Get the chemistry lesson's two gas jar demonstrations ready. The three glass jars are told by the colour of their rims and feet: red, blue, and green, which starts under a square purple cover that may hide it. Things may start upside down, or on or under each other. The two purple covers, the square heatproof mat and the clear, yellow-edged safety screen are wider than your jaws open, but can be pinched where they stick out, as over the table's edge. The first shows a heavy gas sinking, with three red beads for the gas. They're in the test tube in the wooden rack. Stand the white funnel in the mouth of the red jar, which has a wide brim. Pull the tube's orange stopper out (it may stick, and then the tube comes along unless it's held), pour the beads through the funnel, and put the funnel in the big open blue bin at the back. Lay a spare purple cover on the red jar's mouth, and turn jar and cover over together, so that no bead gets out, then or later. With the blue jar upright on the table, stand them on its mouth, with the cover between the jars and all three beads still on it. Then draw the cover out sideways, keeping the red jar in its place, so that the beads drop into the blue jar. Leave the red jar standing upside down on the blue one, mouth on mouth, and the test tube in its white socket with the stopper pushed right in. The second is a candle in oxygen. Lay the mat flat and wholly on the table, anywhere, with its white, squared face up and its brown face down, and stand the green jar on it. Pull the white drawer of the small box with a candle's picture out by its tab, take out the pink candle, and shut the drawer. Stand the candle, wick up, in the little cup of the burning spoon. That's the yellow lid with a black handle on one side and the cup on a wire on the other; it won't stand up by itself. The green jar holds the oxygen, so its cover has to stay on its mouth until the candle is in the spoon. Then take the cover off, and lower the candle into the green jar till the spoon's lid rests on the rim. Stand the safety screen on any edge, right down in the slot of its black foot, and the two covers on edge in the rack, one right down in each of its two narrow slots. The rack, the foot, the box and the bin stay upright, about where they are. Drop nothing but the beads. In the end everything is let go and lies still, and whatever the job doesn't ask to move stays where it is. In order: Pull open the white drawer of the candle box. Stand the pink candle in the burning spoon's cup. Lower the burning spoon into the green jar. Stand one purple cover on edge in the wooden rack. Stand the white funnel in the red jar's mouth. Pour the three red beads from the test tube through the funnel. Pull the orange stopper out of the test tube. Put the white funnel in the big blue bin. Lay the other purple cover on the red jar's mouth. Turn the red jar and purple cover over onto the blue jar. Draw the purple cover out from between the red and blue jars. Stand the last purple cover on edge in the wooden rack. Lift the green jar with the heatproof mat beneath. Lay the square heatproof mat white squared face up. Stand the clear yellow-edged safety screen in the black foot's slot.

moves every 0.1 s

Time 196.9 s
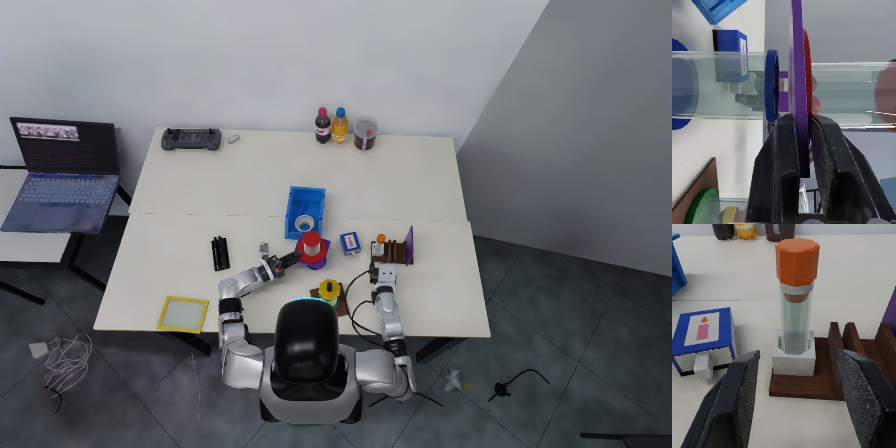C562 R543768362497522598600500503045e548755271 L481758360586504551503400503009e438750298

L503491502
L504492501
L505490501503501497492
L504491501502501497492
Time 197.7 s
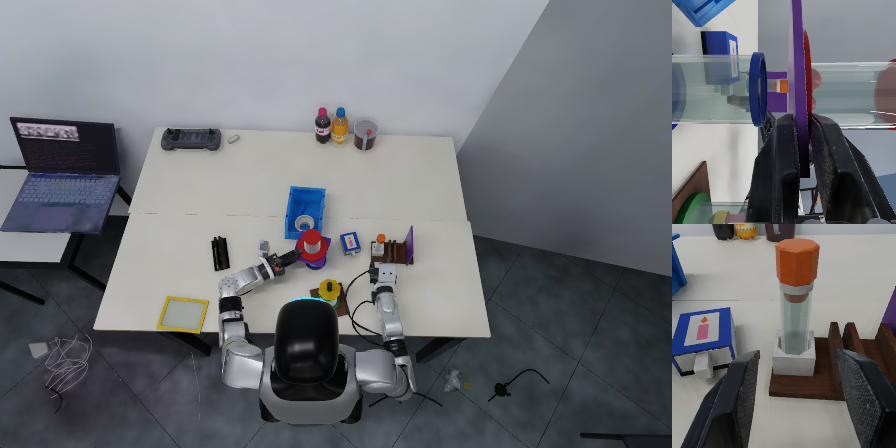C562 R543768362497522598600500503045e548755271 L481755361586502551501400501009e438749298

hold
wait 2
L502504502
L503508503
L503512504
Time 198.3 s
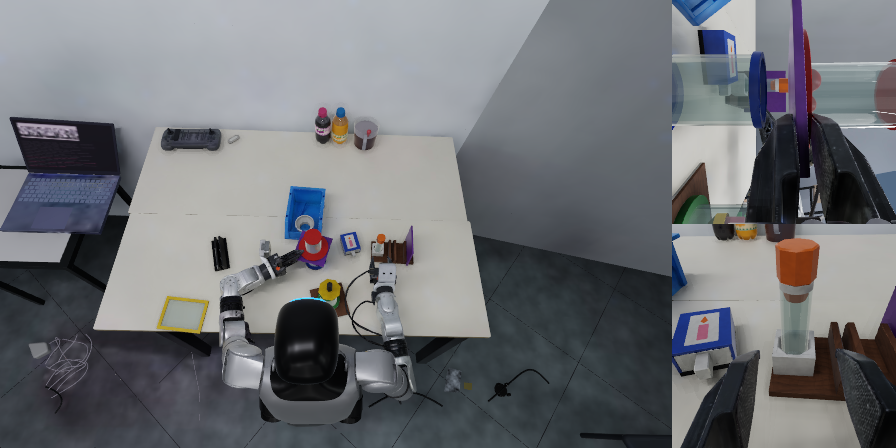C562 R543768362497522598600500503045e548755271 L482756361586500550500400501009e438749299

L502512504
L502508503
L501507502
L500507501
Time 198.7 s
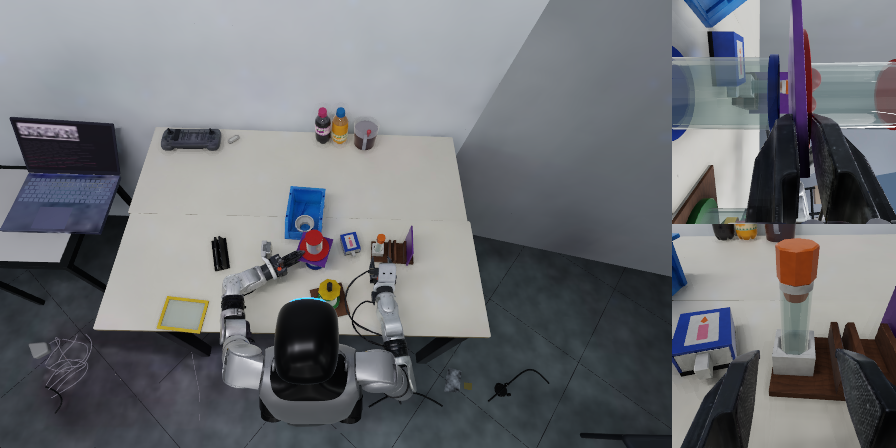C562 R543768362497522598600500503045e548755271 L483759362586501550500400501009e439749300

L500508501
L500508501
L499506501
L499504501
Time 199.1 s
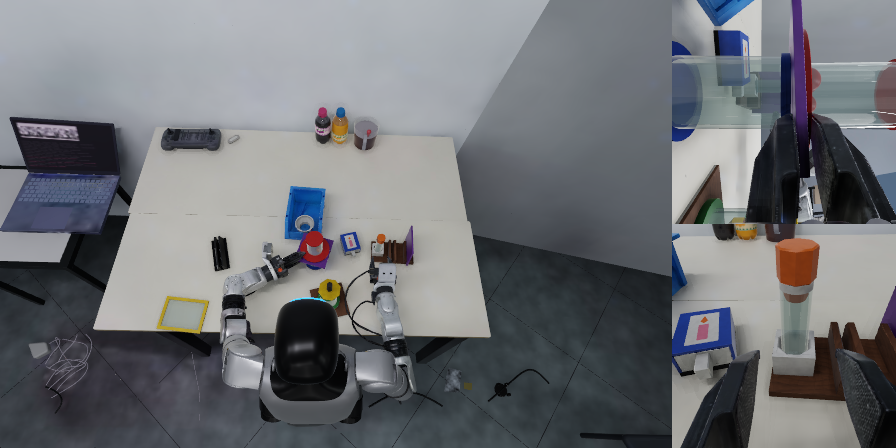C562 R543768362497522598600500503045e548755271 L483760361586501550500400502009e439749300

L499502501
L499502502
L499502502
L499502501
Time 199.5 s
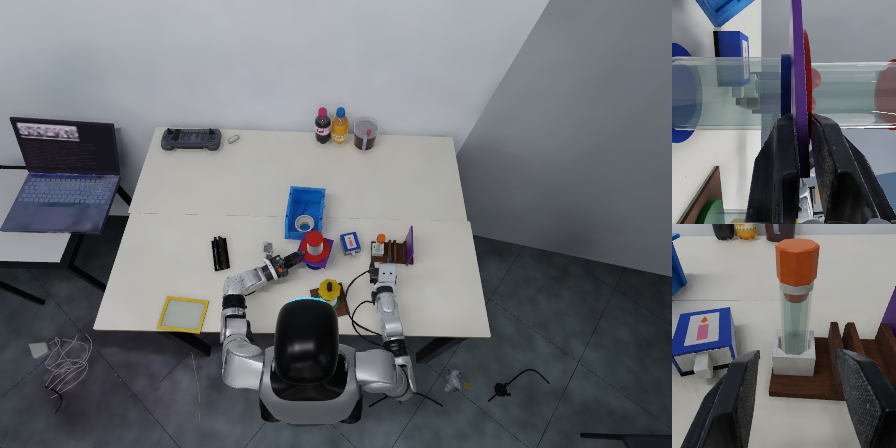C562 R543768362497522598600500503045e548755271 L483760362586501550500400501009e439748300

L499502501
L499502501
L499502500
L499502500
